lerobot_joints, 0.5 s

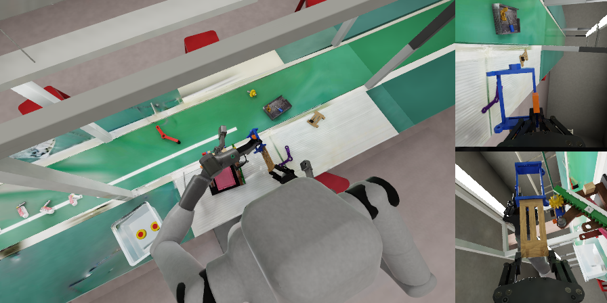R joints -64 12 7 -112 94 46 46, 190 -158 195, 81 57 12, -12 36 -92, 43. L joints -25 24 52 -104 -134 26 34, 324 -160 209, 10 -92 -37, 10 -36 93, 4. Camera 129 95 1014, 26 -13 -96, -45 -89 0
{"right_j1.pos": -63.9, "right_j2.pos": 12.4, "right_j3.pos": 7.5, "right_j4.pos": -111.8, "right_j5.pos": 94.2, "right_j6.pos": 45.8, "right_j7.pos": 46.0, "right_grip.pos": 60, "left_j1.pos": -24.9, "left_j2.pos": 24.0, "left_j3.pos": 51.9, "left_j4.pos": -103.8, "left_j5.pos": -133.6, "left_j6.pos": 26.2, "left_j7.pos": 34.0, "left_grip.pos": 5}

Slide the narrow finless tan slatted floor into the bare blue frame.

{"right_j1.pos": -61.6, "right_j2.pos": 13.1, "right_j3.pos": 7.8, "right_j4.pos": -111.1, "right_j5.pos": 96.3, "right_j6.pos": 46.7, "right_j7.pos": 43.7, "right_grip.pos": 0, "left_j1.pos": -24.9, "left_j2.pos": 24.0, "left_j3.pos": 51.9, "left_j4.pos": -103.8, "left_j5.pos": -133.7, "left_j6.pos": 26.2, "left_j7.pos": 34.0, "left_grip.pos": 0}
